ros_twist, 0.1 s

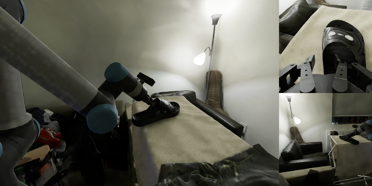R 593 -42 188, 74 7 -67, -9 -97 -20, 42. Camera 161 -436 447, 63 70 -33, 74 -67 -3

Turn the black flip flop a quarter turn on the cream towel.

twist: {linear: {x: 0.011, y: 0.002, z: -0.011}, angular: {x: 0.00, y: 0.00, z: 0.00}}
gripper: {position: 0.042}
